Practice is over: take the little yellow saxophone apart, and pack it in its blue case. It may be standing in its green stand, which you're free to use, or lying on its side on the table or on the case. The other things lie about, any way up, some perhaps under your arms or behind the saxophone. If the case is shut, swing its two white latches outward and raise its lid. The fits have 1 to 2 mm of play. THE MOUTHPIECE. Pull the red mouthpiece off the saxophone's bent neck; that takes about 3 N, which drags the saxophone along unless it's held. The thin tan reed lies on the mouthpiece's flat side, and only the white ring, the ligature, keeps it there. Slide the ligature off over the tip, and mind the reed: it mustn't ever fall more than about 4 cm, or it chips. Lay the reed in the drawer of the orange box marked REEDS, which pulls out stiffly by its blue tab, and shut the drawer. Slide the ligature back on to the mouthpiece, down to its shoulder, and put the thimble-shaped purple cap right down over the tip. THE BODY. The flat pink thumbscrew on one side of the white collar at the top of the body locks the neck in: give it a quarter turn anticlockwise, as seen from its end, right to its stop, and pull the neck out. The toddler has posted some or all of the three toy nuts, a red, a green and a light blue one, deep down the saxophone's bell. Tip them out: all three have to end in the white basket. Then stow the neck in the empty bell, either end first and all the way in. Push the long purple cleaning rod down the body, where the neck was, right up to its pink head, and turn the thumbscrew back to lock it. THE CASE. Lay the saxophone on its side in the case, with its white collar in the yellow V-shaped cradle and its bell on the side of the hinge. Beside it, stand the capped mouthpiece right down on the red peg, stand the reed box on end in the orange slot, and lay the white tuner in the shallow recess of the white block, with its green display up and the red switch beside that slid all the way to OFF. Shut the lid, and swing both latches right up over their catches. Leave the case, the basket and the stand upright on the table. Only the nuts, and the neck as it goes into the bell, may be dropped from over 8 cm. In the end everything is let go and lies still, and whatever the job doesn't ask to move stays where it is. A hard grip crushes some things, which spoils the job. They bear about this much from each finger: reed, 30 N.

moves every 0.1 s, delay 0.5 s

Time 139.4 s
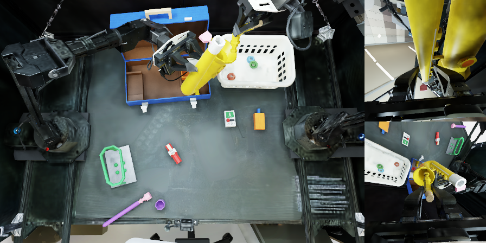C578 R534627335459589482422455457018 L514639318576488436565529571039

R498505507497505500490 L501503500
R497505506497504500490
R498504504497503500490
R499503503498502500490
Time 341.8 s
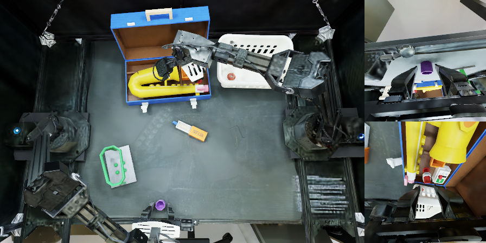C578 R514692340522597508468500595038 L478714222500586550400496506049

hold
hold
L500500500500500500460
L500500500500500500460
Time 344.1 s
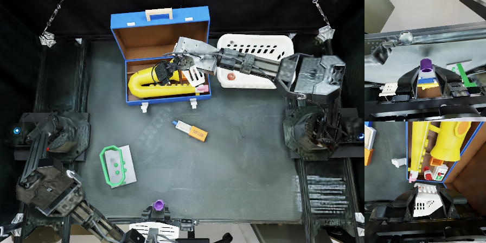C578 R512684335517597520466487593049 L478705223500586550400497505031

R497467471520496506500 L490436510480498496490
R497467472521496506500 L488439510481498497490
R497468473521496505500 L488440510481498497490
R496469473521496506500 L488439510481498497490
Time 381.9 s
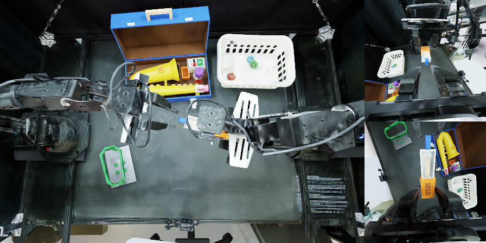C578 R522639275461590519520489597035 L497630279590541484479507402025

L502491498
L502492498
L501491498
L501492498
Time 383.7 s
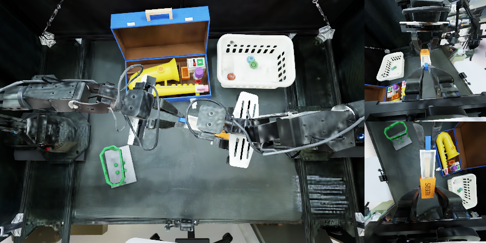C578 R522639275461590519521489597035 L501630278590540484479508403009

hold
L505501500
L510504498
L517507497
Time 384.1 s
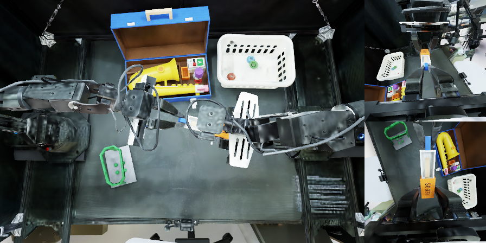C578 R522639275461590519520489597035 L501630277590540484479508403009

L522509497
L522509497
L520508498
L516506498
L510504499
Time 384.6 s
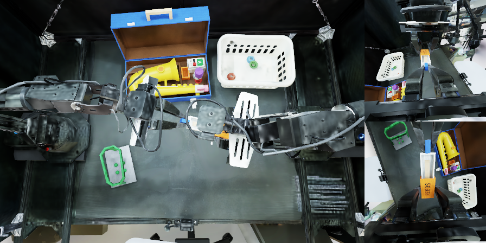C578 R522639275461590519520489597035 L502630277590540484479508403009

L509503499
L509503499
L509503499
L507502499
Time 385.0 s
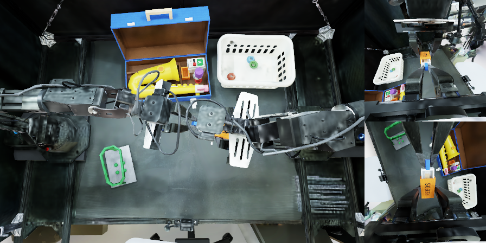C578 R522639275461590519520489597035 L509633276590540484479508403009

L507502500
L508503500
L507502499
L505502500
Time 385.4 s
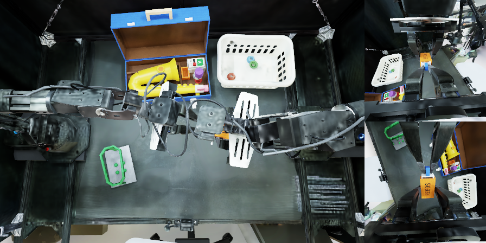C578 R522639275461590519520489597035 L513635276590540484479508403008

R498500501 L504501500
R497499501 L504501500
R497499501 L504501500
R497499501 L503501501
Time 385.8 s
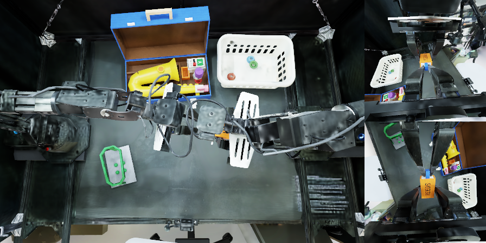C578 R523640275462591519520489597035 L514636275590540484479508403008

R497499501 L503501501
R497499501 L503501501
R497499501 L503502501
R497499501 L503501501
R497499501 L503501500
R497499501 L503501501
R497499501 L503501501
R497499501 L503501501
R497499501500500501516 L503501500
R497499501500500501516 L503501500
R496500502501500501514 L503501501
R499500502 L501502500
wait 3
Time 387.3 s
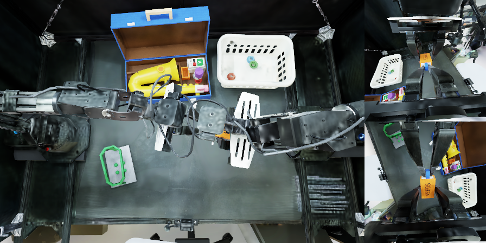C578 R523640275462591518520489597042 L515636275590540484479508403008

hold
hold
R504490498
R509480495
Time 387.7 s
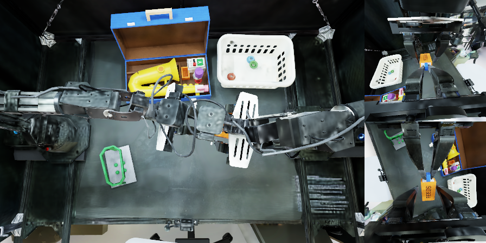C578 R522640275462590519520488597050 L516636275590540484479508402008

R512473493
R513470492
R510479494
R506489497
R503496498
R502497499
R502498499
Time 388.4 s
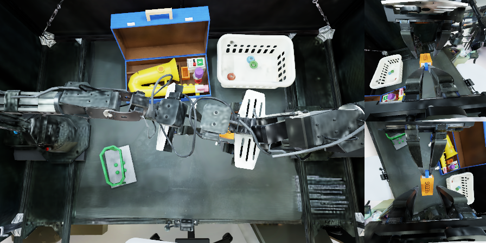C578 R524633274462591519521488597050 L516636275590540484479508403008

R502498499
R501498498
hold
hold
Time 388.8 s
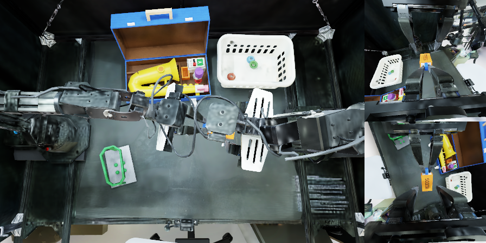C578 R526630273462591519521488597050 L516636275590540484479508403008

hold
hold
hold
L494502499502503504493
L489504498504506508493
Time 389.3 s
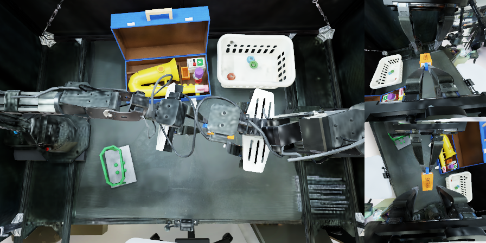C578 R526629273462590519520488597050 L516636275590540484479508403008

L481505499506508513493
L476500501507510514493
L471498504507510515493
L470498507507510516493
L471499512507509518493
L472500515507508518493
L475505521506505520493
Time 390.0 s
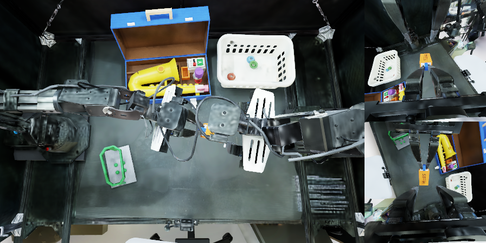C578 R526629273462590519520488597050 L511641274583553479470510405008

L479509525506503521493
L486513532505499522493
L492514537505496521493
L497509526503496514493
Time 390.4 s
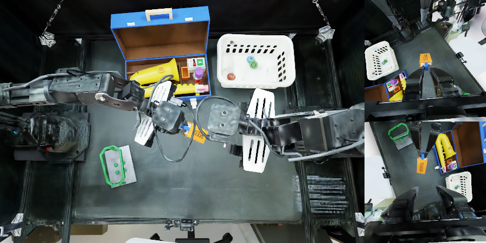C578 R526629273462590519520488597050 L501643276568569475458509410008

L502509526502494511493
L507512529501492511493
L508514531501491511493
L510516533502490510493
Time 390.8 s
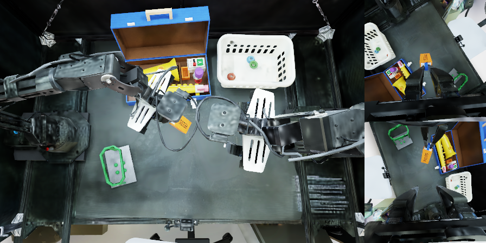C578 R526629273462590519520488597050 L492647286544587478452502412008

L512517533502489508493
L514519533502488508493
L510512525501491505493
L509512525501491505493
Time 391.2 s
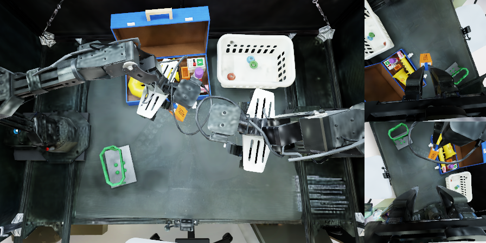C578 R526629273462590519520488597050 L492651293532593482457497410008

L509514527502490505493
L510519532502489507493
L507513525502492504493
L505513525502492504493
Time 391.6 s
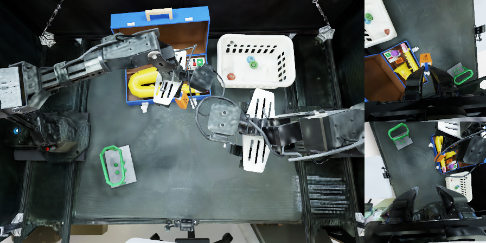C578 R526629273462590519520488597050 L496659306521597487470494405008

L506516528502491504493
L507520533502490506493
L504513526502492504493
L502513526502492503493
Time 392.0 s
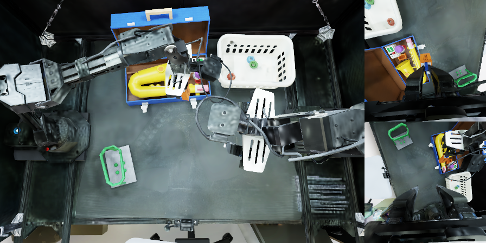C578 R526629273462590519520488597050 L498666314514599491481494402008

L502514528502492503493
L502519533502491504493
L501512526502493503493
L500510524502494502493
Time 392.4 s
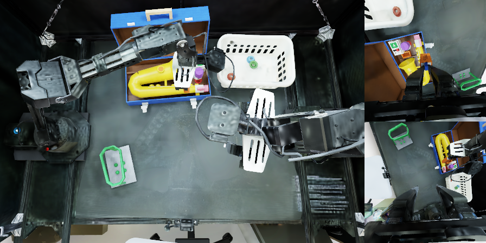C578 R526629273462590519520488597050 L500673322509599493489494401008

L500508522501495501493
L499509521501495501493
L499506520501495501493
L500501514502497500493
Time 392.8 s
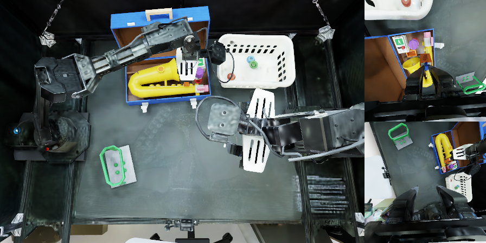C578 R526629273462590519520488597050 L500681332503600495499495400008

L500499511
L501497510501498499493
L501498511
L499497511
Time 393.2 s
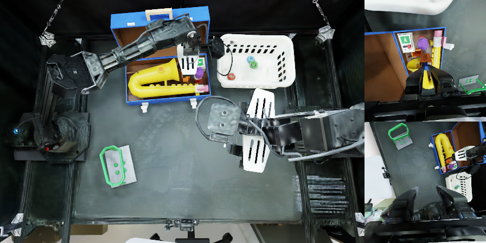C578 R526629273462590519520488597050 L499687339500600496504496400008

L499496510
L500496510
L500497510
L501494508
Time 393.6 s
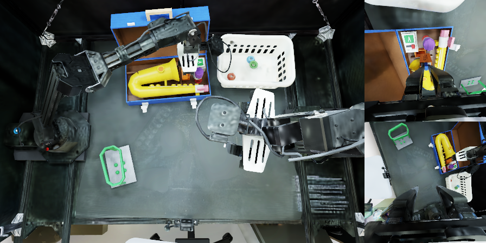C578 R526629273462590519520488597050 L499689342498600496506496400008

L501493505
L501491503
L501492502
L501492502
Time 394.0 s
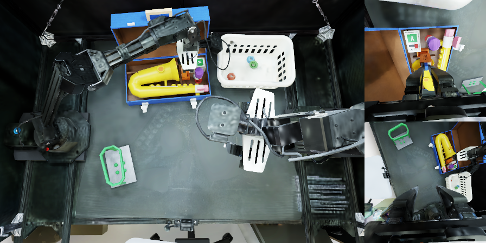C578 R526629273462590519520488597050 L498691345498600496507496400008

L502492502
L502492502
L501493502
L499495501
L499495501
L500497500
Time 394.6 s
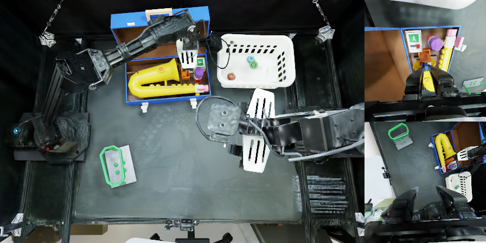C578 R526629273462590519520488597050 L498692346498600496507496400008

L500497500
L500497500
L500497500
L500497500
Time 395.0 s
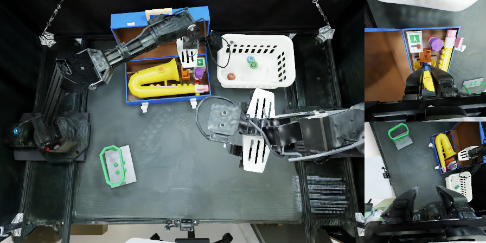C578 R526629273462590519520488597050 L499691346499600496507496400008

hold
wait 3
L501503499502500500493
L502505498504500500493
L502507496504501500493
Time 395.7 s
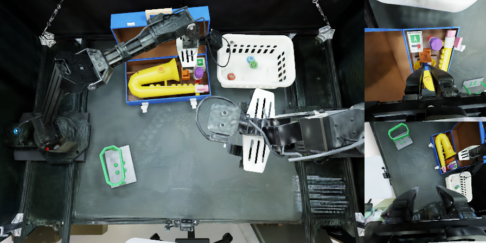C578 R526629273462590519520488597050 L499690346499600497507497400008

L502506494
L503504493
L502502494
L501502495
L501501495
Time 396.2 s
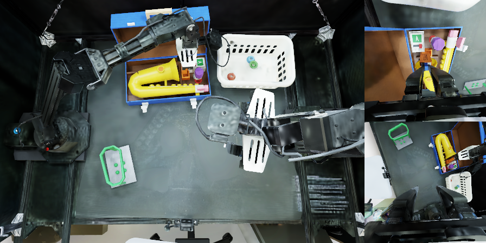C578 R526629273462590519520488597050 L498690348500600500507500400008

L501502495
L502502496
L501502498
L501501498
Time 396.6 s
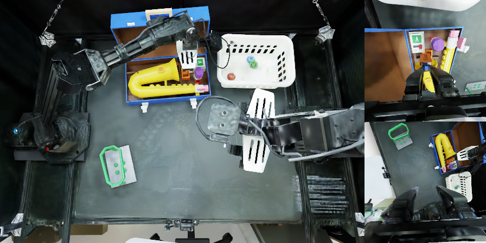C578 R526629273462590519520488597050 L499691347500600501507501400008

hold
hold
L500502499
L501503499
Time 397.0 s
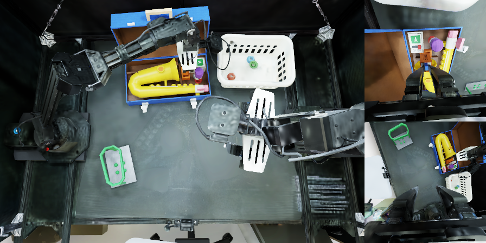C578 R526629273462590519520488597050 L499691346500600501506501400008

L501503499500500499493
L502503498
L501502499
hold
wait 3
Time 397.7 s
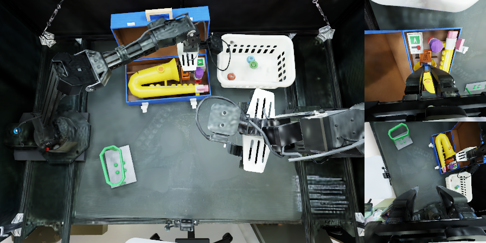C578 R526629273462590519520488597050 L499692346500600501506501400008

hold
hold
hold
hold
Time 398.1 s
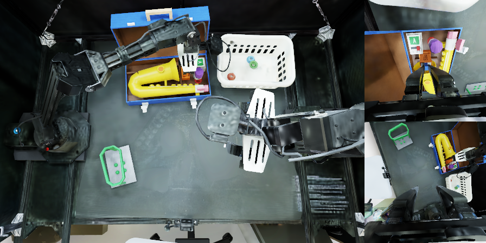C578 R526629273462590519520488597050 L499693346500600501506501400009

L500501500
L500502500
L500502501
L500503500
L500503500
L500504500501500499493
L500504501
L500504500
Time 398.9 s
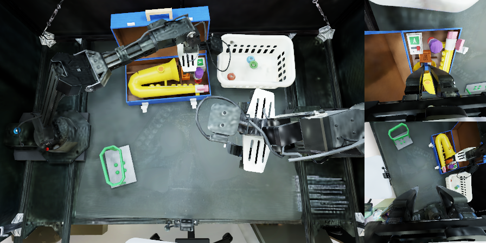C578 R526629273462590519520488597050 L499693346500600501506501400009

L499504501
L499504501
L500502501
hold
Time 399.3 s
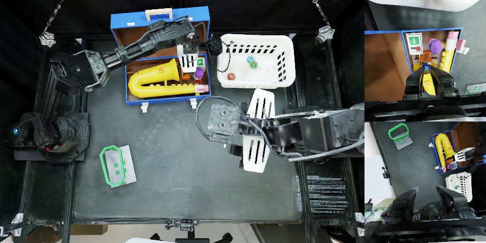C578 R526629273462590519520488597050 L499694346501600502506502400009

hold
hold
L500502501
L500504500
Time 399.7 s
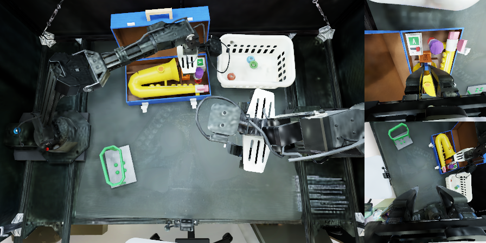C578 R526629273462590519520488597050 L499695345501600502506502400009

L500506501
L500508501
L500509501
L500511501
L500512500
L500512501
L500510501
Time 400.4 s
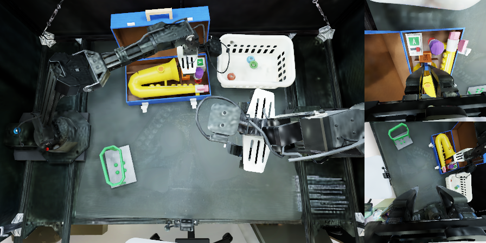C578 R526629273462590519520488597050 L499696346502600502506502400009

L500508501
L500508501
L500508501
L500508500
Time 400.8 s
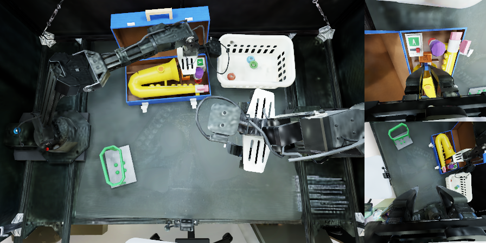C578 R526629273462590519520488597050 L499697346502600503506502400009

L500508500
L500507500
L500506500
L499505500
L499504501
L499504500
L499503501
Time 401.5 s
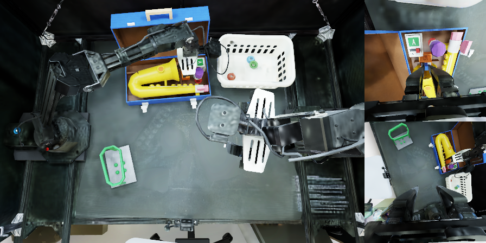C578 R526629273462590519520488597050 L499698346502600503506503400009

L499503500
L500503500
L499503501
L500503500
L500503500
L500503500
L499503501
L499503500
L499503501
L499503500500500501517
L500503500500500501517
L499502500500500501513
L499502498
L499502498
L499502498
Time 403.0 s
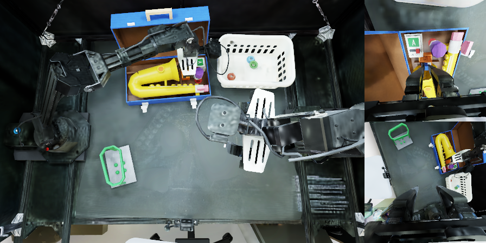C578 R526629273462590519520488597050 L500699346502600503506503400010

L499501498
L499502498
L499501498
L499492498
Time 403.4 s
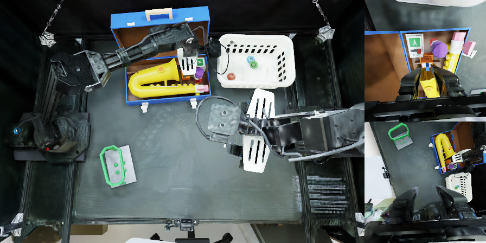C578 R526629273462590519520488597050 L500699347502600504506503400023

L499484498
L499466498
L500450499
L494436497501501497500
L488427495501501496500
L482418493503501493500
L479416493504500491500
L475417493504500490500
